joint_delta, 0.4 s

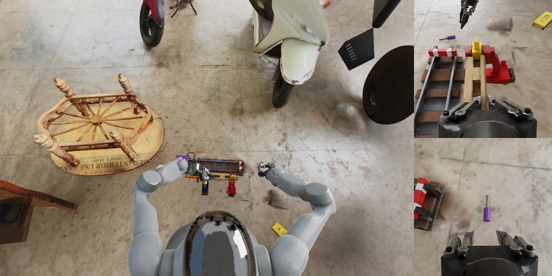R joints 4 47 -90 60 108 -15 7, 544 -361 72, 39 6 -92, 14 -99 0, 41. L joints -3 -73 96 -42 -61 -20 39, 490 -15 116, -4 -71 -70, -100 6 0, 11. Camera 46 17 1541, 47 1 -88, 0 -100 -1

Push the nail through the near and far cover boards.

R489511516488533499533499 L500500500500500500500489
